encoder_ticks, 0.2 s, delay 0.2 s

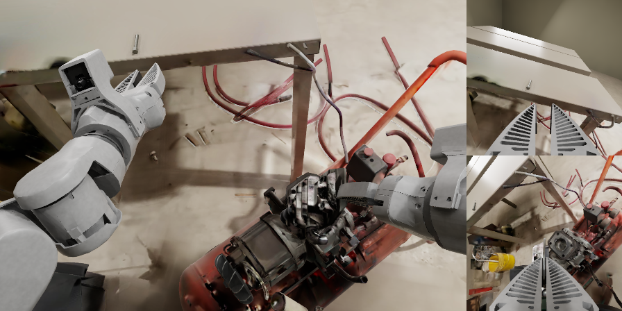R joints 5 -29 -55 -84 133 -37 -54, 628 78 799, 36 52 -78, 2 -84 -55, 4. L joints 28 38 5 -96 -73 39 41, 759 426 868, 87 19 -46, 33 -91 24, 27. Camera 363 142 1353, 47 19 -86, 21 -97 -10
2109,1715,1417,1096,3565,1623,1432,4,2370,2484,2109,953,1221,2488,2512,27

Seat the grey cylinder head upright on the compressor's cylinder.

1847,1639,1469,872,3455,1985,1576,0,2223,2519,2229,1121,1336,2513,2409,28
